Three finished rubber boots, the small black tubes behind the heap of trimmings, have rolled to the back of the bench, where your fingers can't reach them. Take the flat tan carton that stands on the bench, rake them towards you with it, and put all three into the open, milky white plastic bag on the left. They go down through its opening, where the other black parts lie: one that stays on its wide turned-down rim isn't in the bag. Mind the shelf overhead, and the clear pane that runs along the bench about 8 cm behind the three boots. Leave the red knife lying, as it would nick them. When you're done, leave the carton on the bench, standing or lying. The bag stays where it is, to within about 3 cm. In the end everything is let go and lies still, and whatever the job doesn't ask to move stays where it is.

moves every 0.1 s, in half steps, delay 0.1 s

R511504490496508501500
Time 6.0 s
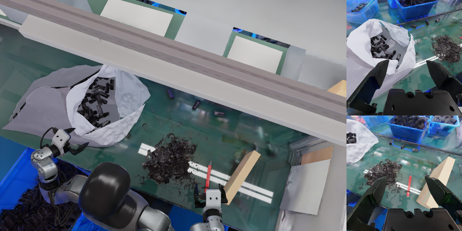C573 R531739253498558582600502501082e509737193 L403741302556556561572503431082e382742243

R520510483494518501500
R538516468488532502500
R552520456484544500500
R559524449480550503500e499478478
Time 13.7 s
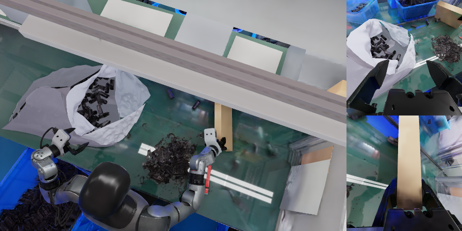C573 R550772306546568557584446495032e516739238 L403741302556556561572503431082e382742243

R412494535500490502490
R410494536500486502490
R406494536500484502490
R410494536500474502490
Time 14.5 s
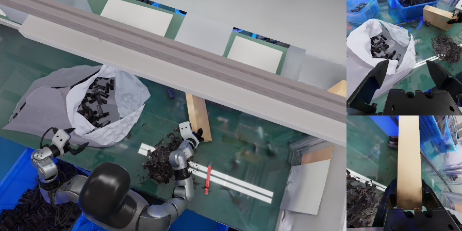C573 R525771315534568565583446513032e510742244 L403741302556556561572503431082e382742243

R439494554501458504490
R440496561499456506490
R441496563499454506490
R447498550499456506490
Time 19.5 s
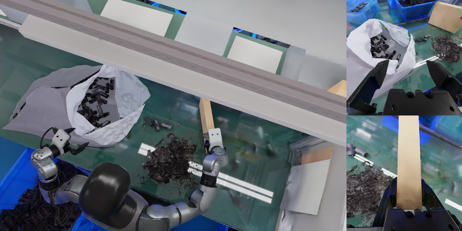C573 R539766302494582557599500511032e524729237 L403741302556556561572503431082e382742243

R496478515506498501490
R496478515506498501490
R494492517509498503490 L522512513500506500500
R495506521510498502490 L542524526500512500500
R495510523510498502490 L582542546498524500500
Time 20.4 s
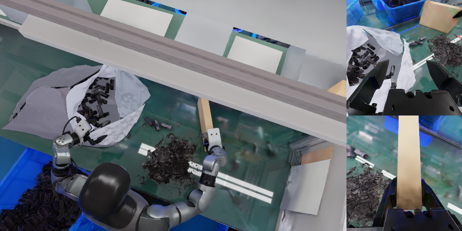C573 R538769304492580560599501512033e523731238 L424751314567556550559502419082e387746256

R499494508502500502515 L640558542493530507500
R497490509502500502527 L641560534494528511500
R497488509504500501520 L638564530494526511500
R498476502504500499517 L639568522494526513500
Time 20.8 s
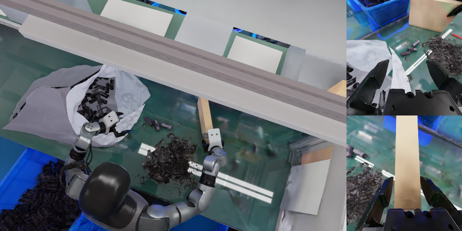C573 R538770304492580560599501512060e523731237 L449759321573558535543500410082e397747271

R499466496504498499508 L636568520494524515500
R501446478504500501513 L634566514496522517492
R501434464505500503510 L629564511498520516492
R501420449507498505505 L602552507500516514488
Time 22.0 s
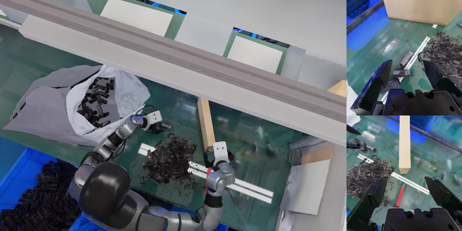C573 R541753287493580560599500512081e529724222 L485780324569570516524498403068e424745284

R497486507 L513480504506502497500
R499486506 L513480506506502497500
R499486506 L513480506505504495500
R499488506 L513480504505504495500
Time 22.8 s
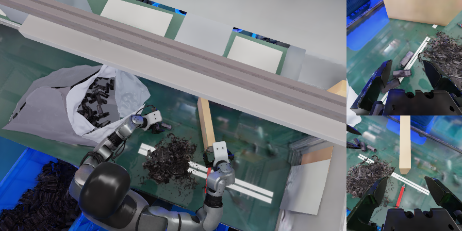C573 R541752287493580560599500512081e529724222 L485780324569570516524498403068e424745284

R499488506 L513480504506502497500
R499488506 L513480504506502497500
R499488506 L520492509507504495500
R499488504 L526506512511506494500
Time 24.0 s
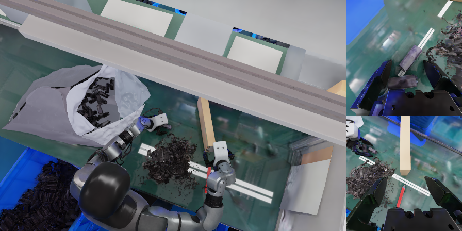C573 R540751288492579561599501512081e529724223 L488795326561578515523501403063e435741284

L512488502504502499474
L512488502504502499481
L510488502502502500474
L512488502502504500481
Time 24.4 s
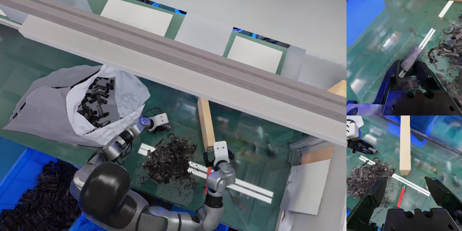C573 R540751288492579561599501512081e529724223 L488795326561578516523501403030e435740285

L510488502502504500482
L510488502504502499487
L512488500504502497488
L512488500504502497488
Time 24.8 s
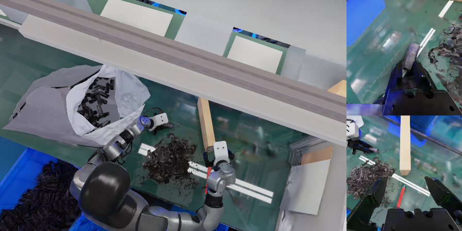C573 R540751288492579561599501512081e529724223 L488795326561578516523501403019e436740285

L510488502502502500489
L509488503
L509488503
L509488503
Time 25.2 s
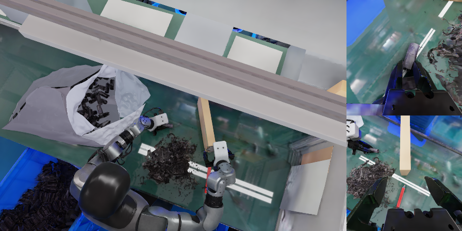C573 R540751288492579561599501512081e529724223 L488795326561578515523501403019e435740284

L509488503
L509488503
L509488503
L511488504
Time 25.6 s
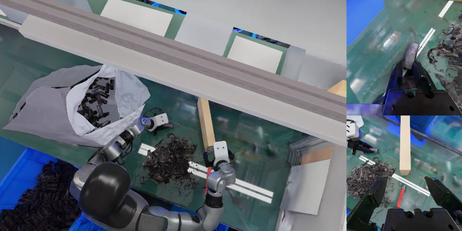C573 R540751288492579561599501512081e529724223 L488795326561578515523501403019e435740284

L511488504
L509490505
L510488502
L510488502
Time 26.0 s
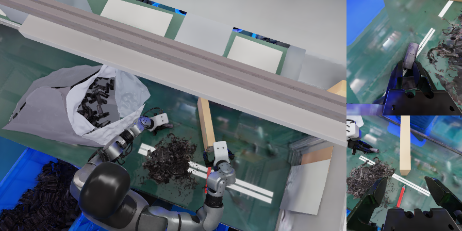C573 R540751288492579561599501512081e529724223 L488795326561578515523501403018e435740285

L509464505505502493490
L507438505506500487490
L494394513507496479490
L487362520508490473490
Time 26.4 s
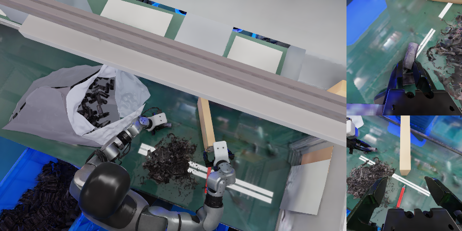C573 R540751288492579561599501512081e529724223 L486791326562577516524501403018e431742284

L447372536508482474490
L412398546509476478490
L385420558510470482490
L384424560510470484490
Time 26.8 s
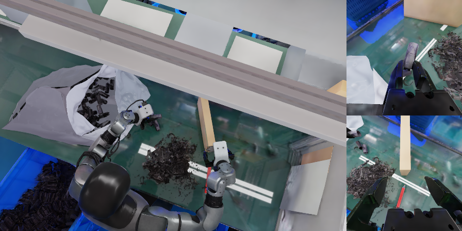C573 R540751288492579561599501512081e529724223 L472775333566570528538501407018e418744284

L380430562508468487490
L374436561508464487490
L366452550503458491490
L361464541500454498490
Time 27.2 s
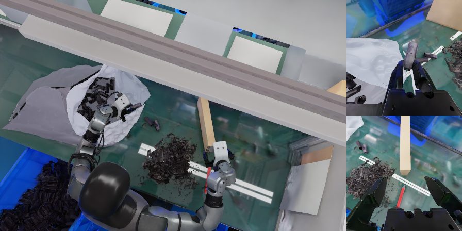C573 R540751288492579561599501512081e529724223 L448767343561566543557501418017e405742283

L361478529497452505490
L362488521493450507490
L381518514488456512490
L394544510484460515490
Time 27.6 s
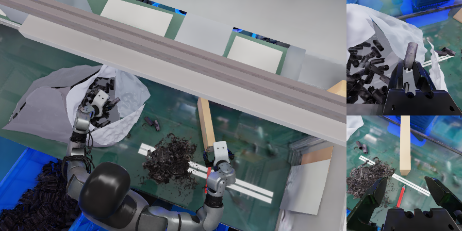C573 R540751288492579561599501512081e529724223 L424767346545571554578499437017e398741280

L432576504482476517490
L462588504482488517490
L488572504490498512490
L497548507499502506490
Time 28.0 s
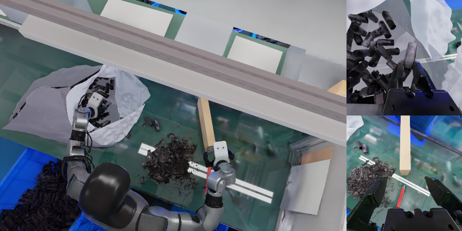C573 R540751288492579561599501512081e529724223 L413781346531581549586499449017e398741280

L497516509
L499502508
L501492510
L501492510
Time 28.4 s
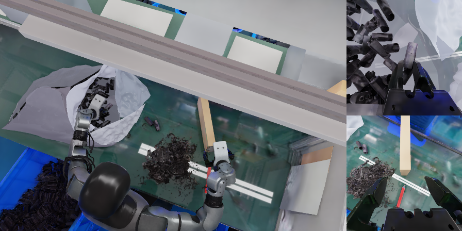C573 R540751288492579561599501512081e529724223 L412786346530582548586500448017e400742280

L501490508
L503488510
L503488510
L503490510
L503490510
L503490510
L503488510
L503488510
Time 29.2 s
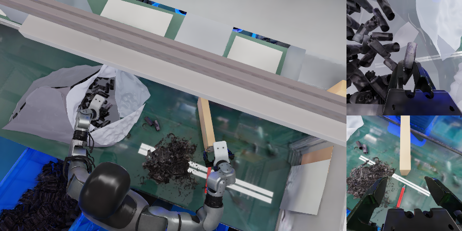C573 R540751288492579561599501512081e529724223 L412786346529582548586500449017e400742280

L503490508
L503490508
L503490508502500500517
L503492508502500500517
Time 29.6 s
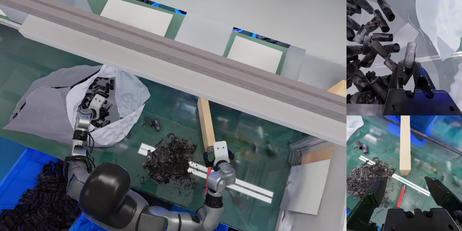C573 R540751288492579561599501512081e529724223 L412786346529582549586500449019e400742280

L501494506502500500512
L501494504
L501492504
L501492504
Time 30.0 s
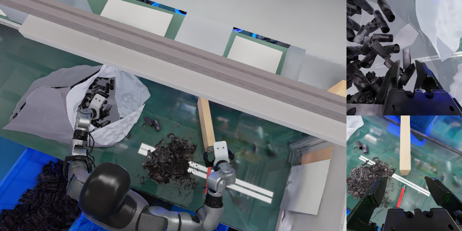C573 R540751288492579561599501512081e529724223 L412786346529582549586500449032e400742281

L501494504
L501470506508500497500
L503448508512500496500
L512408510519502491500
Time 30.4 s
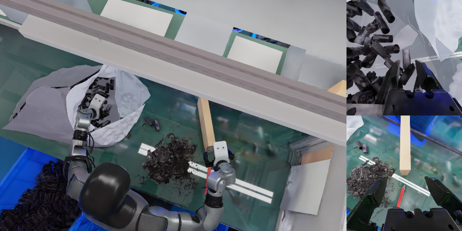C573 R540751288492579561599501512081e529724223 L412784346529582550586500449032e399742280

L520380513524506486500
L562394507524522482500
L599422501521536481500
L627452495518546483505
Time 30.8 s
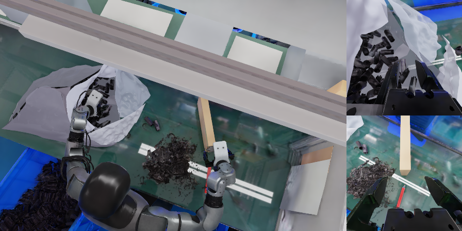C573 R540751288492579561599501512081e529724223 L418768347539573556582501443032e398740280

L636470492516550487505
L635484480511552494510
L631494468508554499509
L618510454499554508516
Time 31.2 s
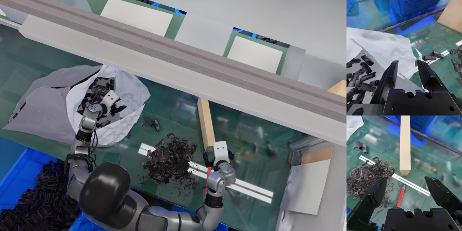C573 R540751288492579561599501512081e529724223 L442764345559566547561501421042e403741283

L611518445496552515512
L604524438493550519520
L598528437493548521516
L590538440493544521519
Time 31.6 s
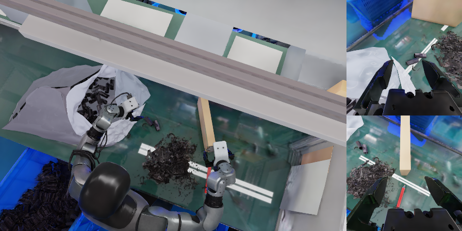C573 R540751288492579561599501512081e529724223 L463767335566571524533501406066e410739287

L583548445495540519512
L554548468498524512506
L528546488501510506500
L512522500
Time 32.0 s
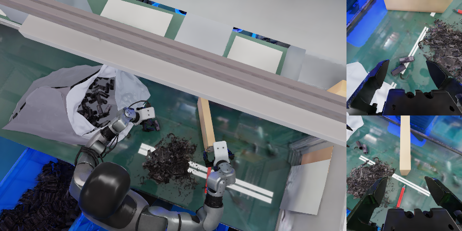C573 R540751288492579561599501512081e529724223 L475776326562578507513499401081e418739289

L507506503
L505494505
L505492503
L505492503
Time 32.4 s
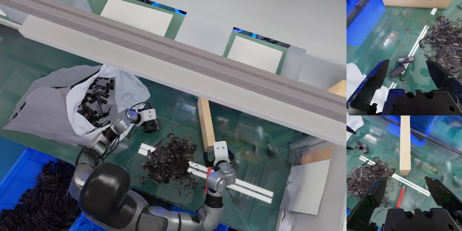C573 R540751288492579561599501512081e529724223 L476778325561579507513499401081e420740288

L507492503
L507492503
L507492503
L507492503
L507492503
L507492503
L507492503
L507490503
L509514505501498506500
L511536506500494514500
L514564510501492518500
L510580513501490520500
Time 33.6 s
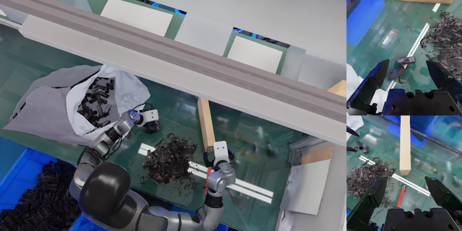C573 R540751288492579561599501512081e529724223 L477783325557582508515499401081e423740288

L504566512502494514500
L500546510503498508500
L499520508502500502496
L505504505
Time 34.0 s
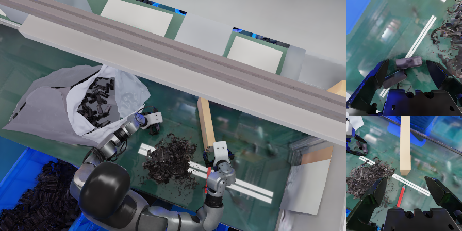C573 R540751288492579561599501512081e529724223 L478795326550586509519500402080e430740287

L505496503
L504496501
L504496501
L504496501
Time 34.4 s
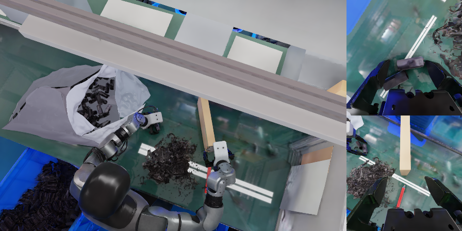C573 R540751288492579561599501512081e529724223 L478795327550586510518500402078e430740287

L504496499502500500482
L504496499502500500482
L504496499500502500474
L502496502500502500482
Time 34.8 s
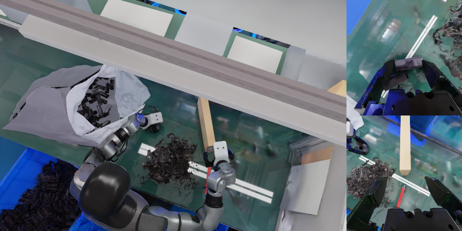C573 R540751288492579561599501512081e529724223 L478795327550586510519501402057e430740286

L502496502500502500473
L504496501502500500476
L504496501502500500460
L504496501502500500460
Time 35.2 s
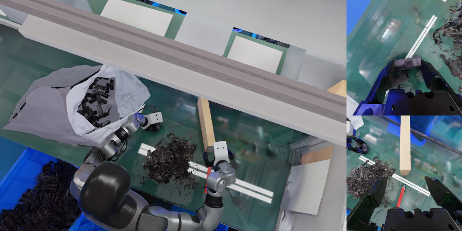C573 R540751288492579561599501512081e529724223 L478795327550586510519501402051e430740287

L504496501500502500460
L504496501
L504496501
L504496499
